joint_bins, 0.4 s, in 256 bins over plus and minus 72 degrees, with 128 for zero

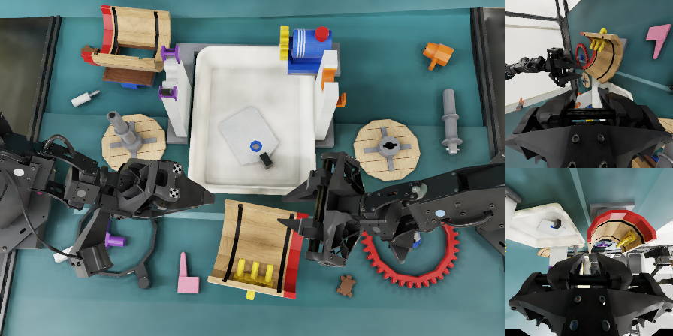R joints 12 -3 39 -50 18 -116, -37 -44 138, 12 69 -71, -98 18 1, 27. L joints -7 -19 52 46 2 41, -37 87 180, -7 -83 -55, 3 55 -84, 43. Camera -176 0 785, 30 2 -95, 3 -100 -1

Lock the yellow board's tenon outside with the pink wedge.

128 128 128 128 128 129 97 124 132 124 86 142 196 164
